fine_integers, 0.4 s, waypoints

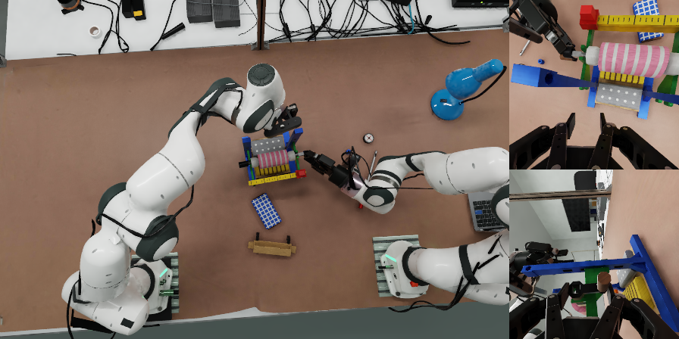R 427 -146 152, 62 78 -6, -9 0 -100, 64. L 542 -47 216, -9 -23 -97, -26 94 -20, 45. Camera 237 72 1203, 14 -1 -99, -7 -100 0
42662,-14626,15150,-15331,5994,-4574,6398,54151,-4749,21553,3715,-29789,3377,4460

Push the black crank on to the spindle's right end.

42810,-13986,15079,-15433,6004,-4457,2343,54168,-4732,21549,3701,-29796,3364,4507
